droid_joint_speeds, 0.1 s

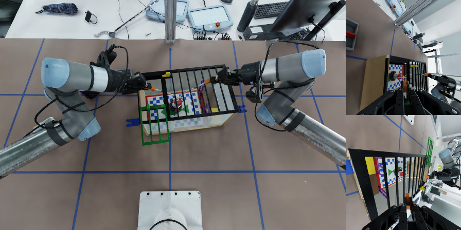R joints 51 -67 88 -15 128 268, 543 -185 241, 22 76 -62, -9 64 76, 12. L joints -43 -119 -93 -151 -116 -97, 519 82 236, 25 -71 -66, 9 -66 74, 12. Camera 186 -8 796, 35 -2 -94, -1 -100 1

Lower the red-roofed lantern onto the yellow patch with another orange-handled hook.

[-0.01, 0.02, -0.04, 0.07, -0.01, 0.04, 1.00, 0.03, -0.07, 0.04, 0.10, 0.03, 0.04, 1.00]
